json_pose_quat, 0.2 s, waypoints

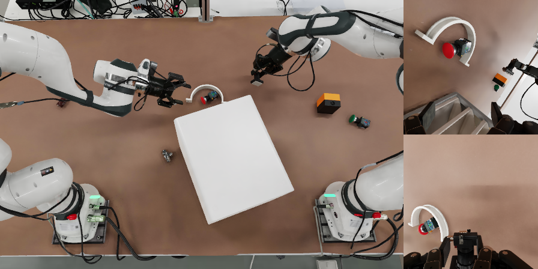R 533 -211 124, -9 52 -85, -1 -86 -52, 41. L 412 99 158, 2 -85 -53, 50 -45 74, 79. Camera -90 22 1040, 35 1 -94, -1 -100 -2
{"right": {"position": [0.533, -0.211, 0.124], "rotation": [0.269, -0.962, -0.007, 0.043], "gripper": 0.041}, "left": {"position": [0.412, 0.099, 0.158], "rotation": [0.470, 0.845, 0.229, -0.116], "gripper": 0.079}}

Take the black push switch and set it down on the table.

{"right": {"position": [0.517, -0.242, 0.099], "rotation": [0.157, -0.985, -0.010, 0.064], "gripper": 0.002}, "left": {"position": [0.391, 0.131, 0.155], "rotation": [0.381, 0.868, 0.297, -0.113], "gripper": 0.085}}
